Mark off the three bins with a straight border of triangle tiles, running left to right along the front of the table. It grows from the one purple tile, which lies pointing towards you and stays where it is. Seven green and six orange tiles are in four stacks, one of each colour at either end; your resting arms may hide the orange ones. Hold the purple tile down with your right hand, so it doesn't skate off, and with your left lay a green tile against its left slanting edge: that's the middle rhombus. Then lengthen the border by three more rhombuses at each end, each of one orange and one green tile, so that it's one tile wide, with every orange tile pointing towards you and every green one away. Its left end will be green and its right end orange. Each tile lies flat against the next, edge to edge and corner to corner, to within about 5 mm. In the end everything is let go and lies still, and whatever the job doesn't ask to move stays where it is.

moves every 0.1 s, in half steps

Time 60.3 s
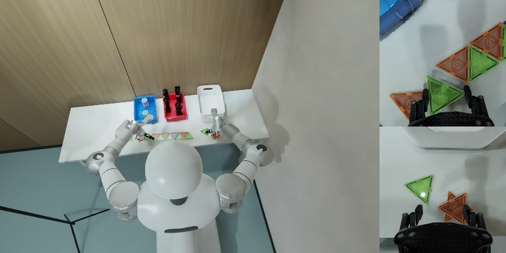C559 R542837440497595530400499491071e585748357 L421841432519595524590492457059e391745346

R522500501500508498500 L510502505502508500500
R518498501500506498500 L510502503500506498500
R514498503 L506500504502504500500
R512506503 L502504504
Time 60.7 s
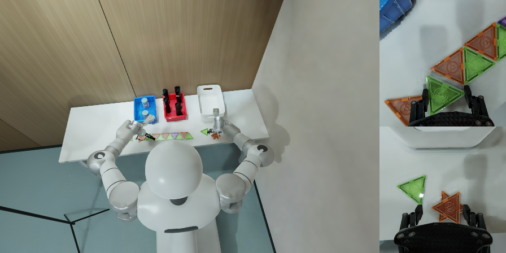C559 R545838440499595530400500494071e586748356 L424842432521595524588492454059e392745346

R508510500 L502508504
R508512498 L502512502
R504508500 L498506502
R502504500
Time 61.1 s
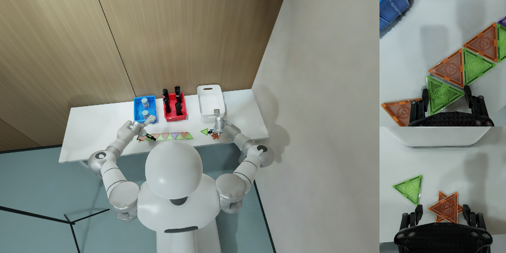C559 R546839440499595530400500495071e586749356 L424843432521595524588492454059e393746347

L496500502
L496500502
L496500502
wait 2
R500522500 L500506502498500498500
R500542500 L502514500
R502538496 L504514500
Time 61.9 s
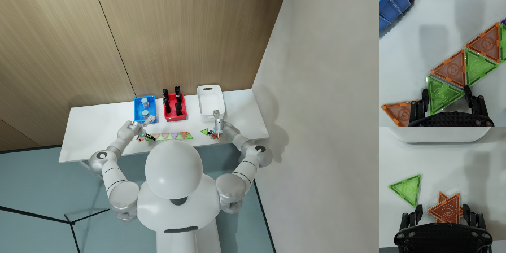C559 R546844440499595530400500495071e584750357 L424845432522595524588491454059e394747347

R502522496 L506510498
R502510500500502500484 L504504500500500498514
R502504500500502500484 L504502500500500498513
R500500500500500500489 L502500500500500500509
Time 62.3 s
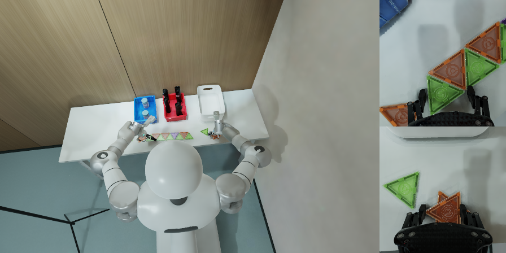C559 R546846440499595530400500495059e584751357 L424846432522595524588491454070e395748347

hold
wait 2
R502500500500500500506
R502492500 L502492498
R500486500 L502484500
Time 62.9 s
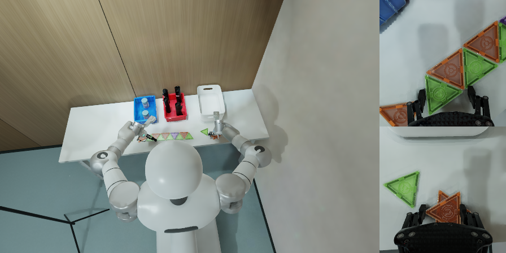C559 R546846440499595530400501495059e584751357 L425845432522595523588491454071e394747347

R490474503502506502500 L494466504500494500500
R480466505502514502500 L488452505502488502500
R455472510502520504500 L480458507502480504500
R433480513502524504500 L474468507502474502500
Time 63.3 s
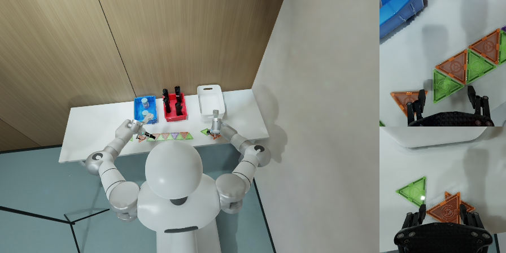C559 R541841441501595531400499507059e582751358 L422838433517595526593493464071e391745345

R448488507502514504500 L482484503502482500500
R450496505502514504500 L480496499500484502500
R442498507500522502500e453532510 L474500501500478504500
R434500505500516504500e451534509 L476500503500480502500
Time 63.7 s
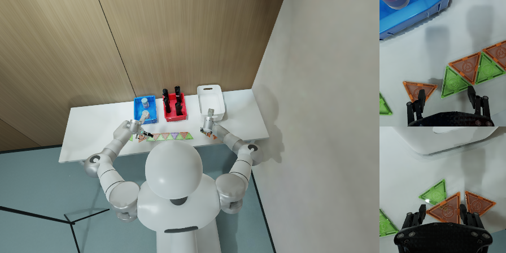C559 R529840442504595531402497519059e574755361 L417836433511595529597496478071e389747343

R436504505500518506500 L476502501500482502500e494494498
R436502507500522504500 L470502502500478502500e494494498
R436500507500516504500 L468498504502482504500
R446502505500516502500 L476500505502482502500
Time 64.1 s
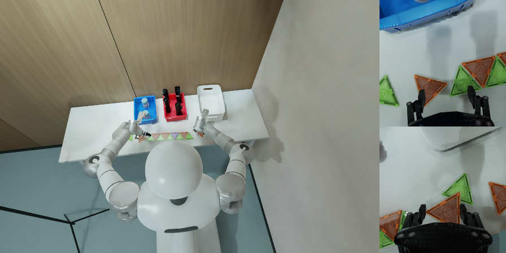C559 R517840443506595531405495532059e563758363 L412836434505595530600497491071e388747342

R456504506502518502500e450520503 L480504503500482502500
R454504504502514504500e452520499 L482504503500486502500
R464508500498512502500 L486502503502488502500
R478502501500508500500 L490502501500492500500
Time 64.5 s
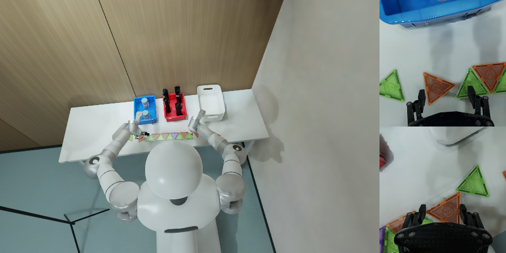C559 R509841444507595530409494541059e554761363 L409837434501595531600499501071e388748342

R482502503500506502500 L494504500500492500500
R486504505500508502500 L492504500500490502500
R484504505502508502500 L494506500500492500500e502494504
R486502503502506502500 L498504502500494500500e502492504
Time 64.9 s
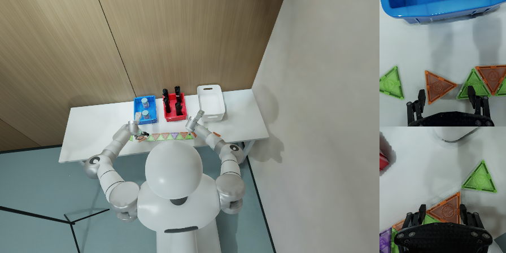C559 R506842444508595531411493545059e551761364 L408838434499595530600499507071e388748342

R492506502 L490504503
R494512502 L494510504
R496514502 L492512502
R498508500 L496510500
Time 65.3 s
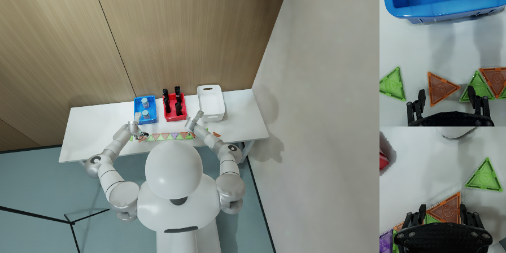C559 R505844445508595531412492546059e549762364 L407839434498595530600500508071e389748343

L498504500
hold
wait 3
R498508500 L496522500
R496514500 L496544500
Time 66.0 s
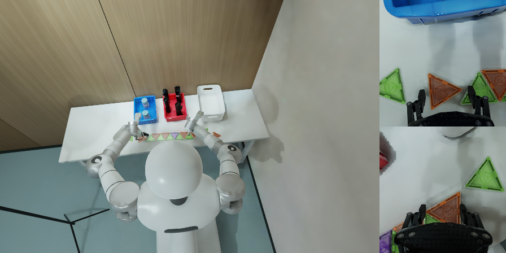C559 R505845445508595531412492546059e548762364 L406842435498595531600500508071e390749343

R494512498 L498540496
R496508498 L500524498
R498504500500500500514 L500508500500502500484
R500502500500502500512 L498508496500502500484
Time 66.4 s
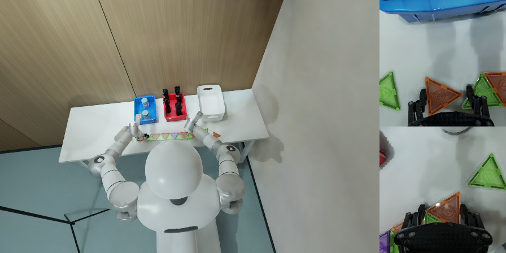C559 R504846444508595531412492546065e547763363 L407845435499595532600498507063e392751344

R498500500500500500509 L494508494500500502489
L490510491
L493510490
L493510490
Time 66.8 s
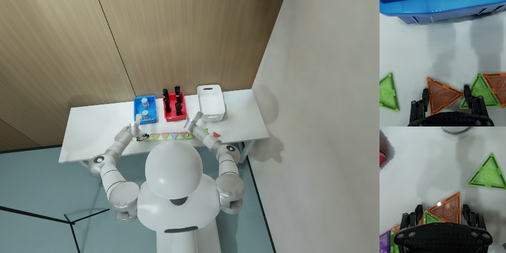C559 R504847444508595531412492546070e547762363 L407845436499595532600499507059e391751343

L493510490496500502507
R500492500 L493502490
R500484500 L493496490
R508466504500496500500 L494480494498492500500
R516452509500490498500 L500466500500486498500
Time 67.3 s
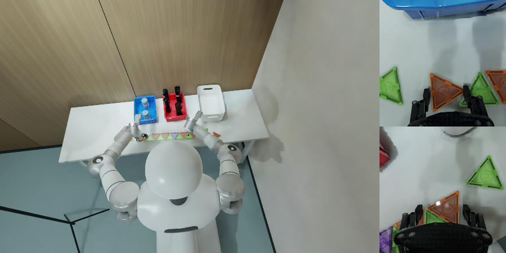C559 R504843444508595530410494544070e549762364 L406844434497595530599500511056e391750343

R535456514500482496500 L512466509502478496500
R500500500500500500500 L500500500500500500500
R500500500500500500500 L500500500500500500500
R492496494498492500500 L492496498500492500500
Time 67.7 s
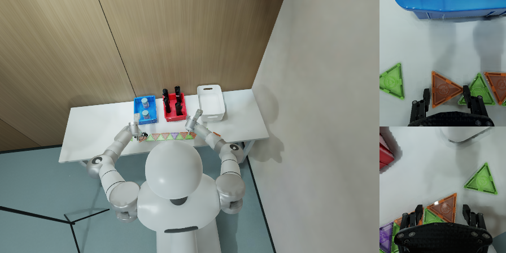C559 R506840444507595530408495539070e551760364 L406841434495595530599499517056e390750343

R510490505 L502492504
R502496502
R502496502
R502496502
R502496502
hold
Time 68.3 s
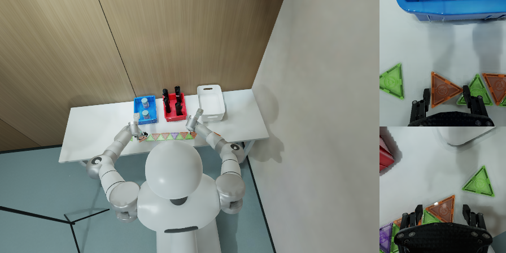C559 R506839445507595530408495539070e552760364 L406841435496595531598499518056e390750342

hold
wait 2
R504494502500498500500 L500488500500492502516
R506488502500496500500 L500476500500484502516
R516488505502494498500 L502476500504476502510
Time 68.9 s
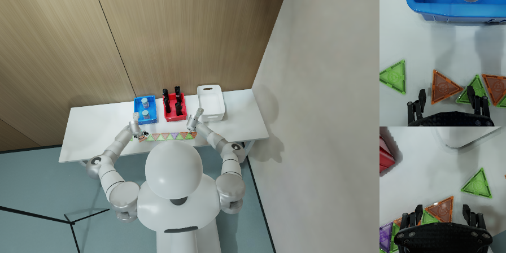C559 R507838445507595531407495537070e554759364 L406838435492595531597500526070e389750342

R522492505502492496500 L498482500506470502500
R528496505502490496500 L500494494504468502500
R528498507502490498500 L498498494502466502500
R532500508502490496500 L504500494502468502500
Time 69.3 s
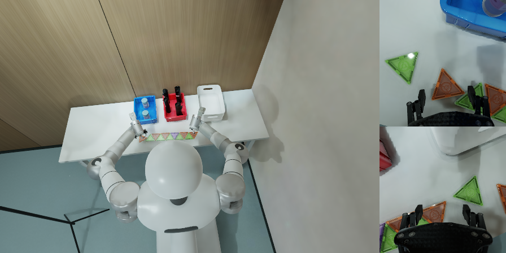C559 R513837446507594532405496530070e558759364 L404836434481593531587501549071e390752342

R530500508504490496500 L504502494504468502500
R528500507504490498500 L504502494504468502500e520528501
R532502506502492496500 L504504494504468502500e524528503
R532504506500492496500 L504506494504466502500
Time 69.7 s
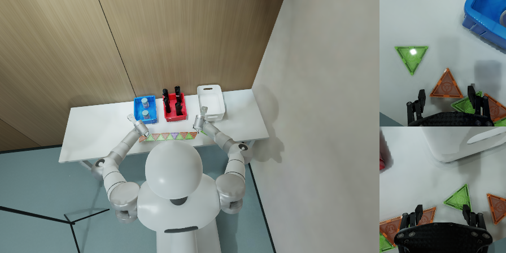C559 R519837447507594534403498524070e563758363 L404836433472592528572501569071e394756343

R528504505502490498500 L500506492502466502500
R530504508502492496500 L502506494502470502500
R526506503502492496500 L500506496502474502500
R518504505502494498500 L500506496502480502500
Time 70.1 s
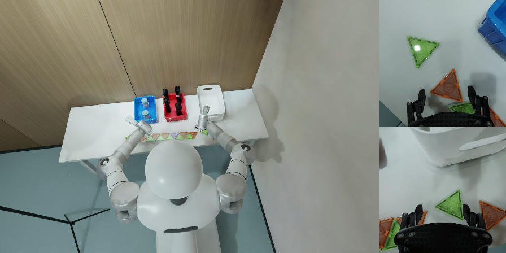C559 R524838449506593536402499518070e566757363 L404837432464590524556500583071e399758345

R514506503500496498500 L500506498502482502500
R510508501500496498500 L500508498500482502500
R510510503 L500510498500490500500
R508514500 L500512498
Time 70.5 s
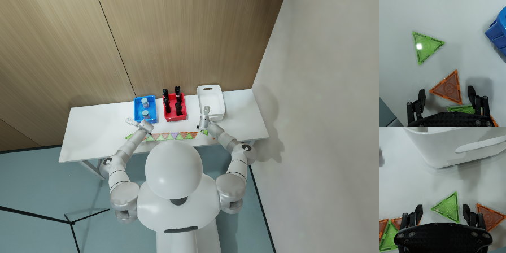C559 R526839449506593537401500517070e567757362 L404838432462590521548500588071e402759346

R506516500 L498514496
R502514498 L498508496
R498508498 L498504498
R496506496
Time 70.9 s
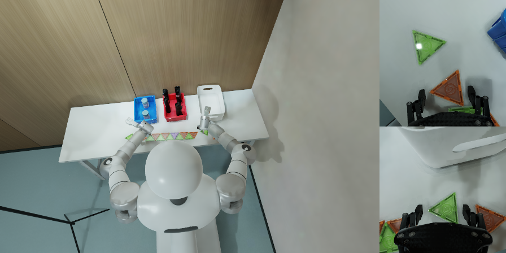C559 R526840449506593537401500517070e567757362 L404839431462590521548500588071e402759346

R498504498
R498504498
R498504498
R498504498
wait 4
R500522498 L500522500
R500544498 L500542500
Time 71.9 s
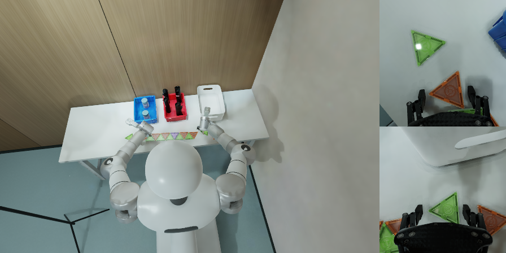C559 R526843449506593537401500516070e566758362 L403842432462590521548500588071e403760346

R502538496 L502538496
R502522498 L502522496
R500508500500500500484 L500508500500502500484
R500502500500500500484 L498502500500502500484
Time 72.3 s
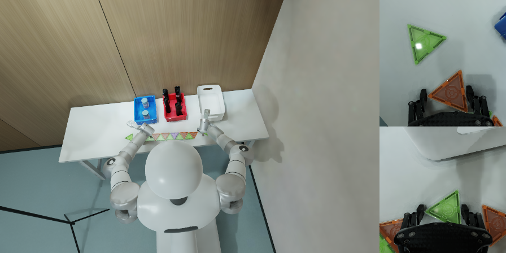C559 R526848449506593537401500516063e564760362 L404846431462590521548500587063e405762346

R500500500500500500489 L500500500500500500490
hold
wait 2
R500492500500500500506 L500494498500500500506
R500486500 L500486498
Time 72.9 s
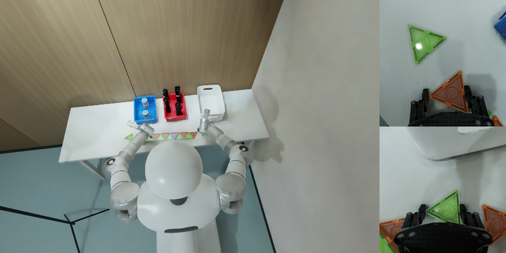C559 R526847448506593536401500516060e565760362 L404846431462590521549500587060e404761345

R500472500500496502500 L500474502500508500500
R500460502502494502500 L500462506502516498500
R498462500502490502500 L500464508502528498500
R492472496500486502500 L500472508502536498500
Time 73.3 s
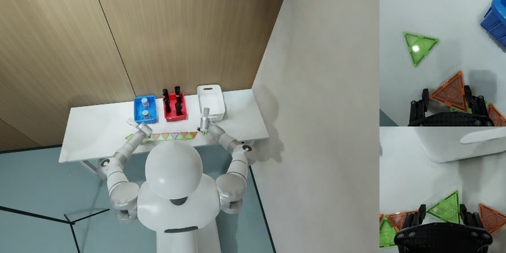C559 R525842448503593536400499510060e569758362 L405841431467591527562499579060e398759343

R492482496500484502500 L499482510502538500500
R492490494502484502500 L497488510502538500500
R494494492502484502500 L499492510502538498500
R493498490500484500500 L497494510502538498500
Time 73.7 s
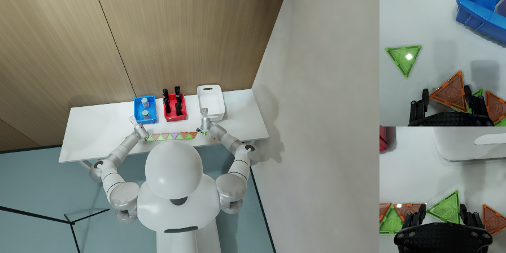C559 R523840446497593537400498497060e572756361 L406840433478591536582497557060e391757339

R492498492500484500500 L497494510500538500500
R490494491500484502500 L500492508500538500500
R494494492500484502500 L499492510502538498500
R494496494500484502500 L497492510502538498500
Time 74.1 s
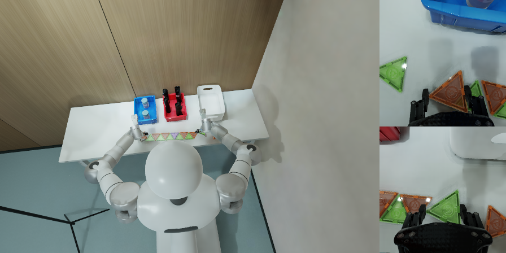C559 R520840443491593535401496485060e574755360 L407840434491591540595496531060e386754338

R492496494500486502500 L497494510502538500500
R492496492502486502500e510502495 L495494510502538500500
R492496492502484502500e510502495 L496494508502538500500
R493500488500484502500 L493494510502536500500
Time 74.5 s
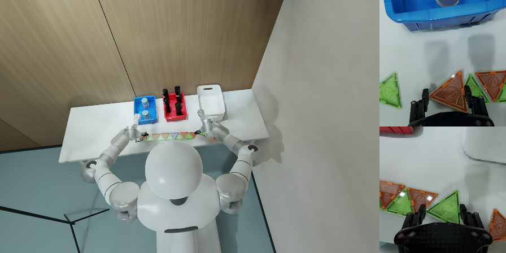C559 R518840441486593534404495474060e576755360 L408840436504591542600494502060e384750337

R493500490500484500500 L495496510500536500500
R493500490500484500500 L495496510500538500500
R492498492500484502500 L499496512502538498500e509490513
R492500492500484502500 L497496512502538498500e513492515
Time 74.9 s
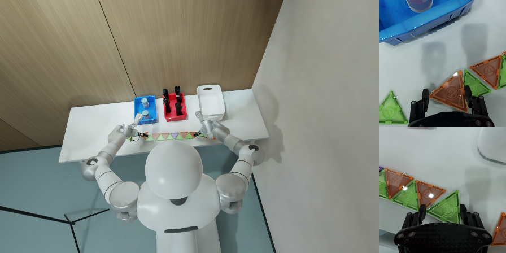C559 R516841439481593532408494462060e577754360 L408840437518590539596493473060e385747340

R494500494500486502500 L499500510502536498500
R494502494500486502500 L499500512502536500500
R500500498500492500500 L497498510502522502500
R504502500500494500500 L495498510502514502500
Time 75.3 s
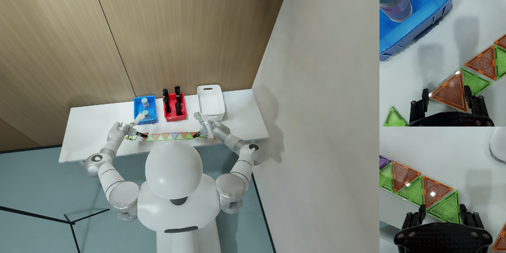C559 R514842437477593529411492454060e577753360 L409841438527590535588492453060e389746344

R502502500502492500500 L500502506502516500500
R502506500 L500506508502510500500
R500508502 L500508508
R498510500 L500510506
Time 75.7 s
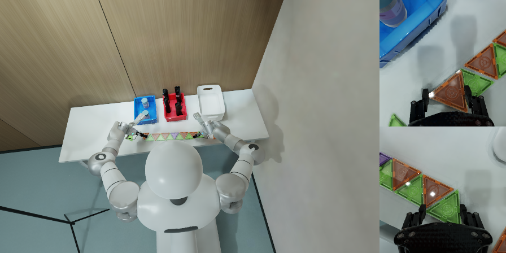C559 R514843437476592530413493452060e577753360 L409842439529590534585492448060e392747345

R498508498 L500506502
hold
hold
hold
R498506500 L493504510504492508500
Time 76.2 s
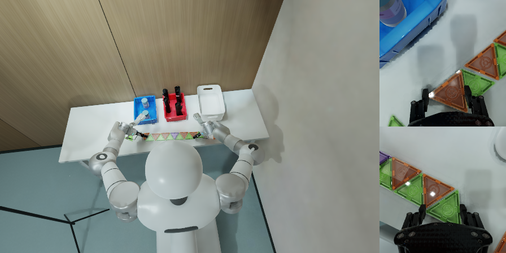C559 R514844437476592530413493452060e576754360 L408843440527590535586494449060e393748346

R496512500 L489508515509484517500
R496512498 L500512508506490508500
R496510498 L506516498
R498504500498502500514 L502510500
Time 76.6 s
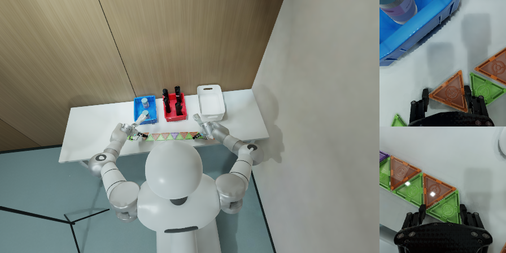C559 R513846437476593529413493452061e575755360 L407846441520590539589500454060e392749345

R500502500498502500512
R500498500500500500509
hold
hold
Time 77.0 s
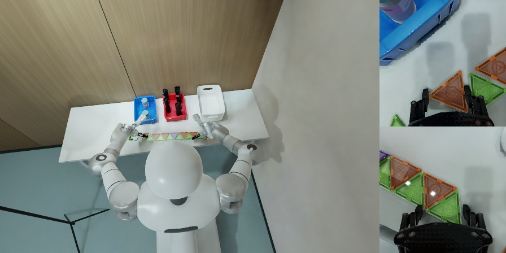C559 R513847436476593529413492452071e575755360 L408846441520590539589500454060e393749345

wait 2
R502490502 L504500498
R502484502 L506500498
R506468502500506500500 L508500496
R512456503500510500500 L506500494
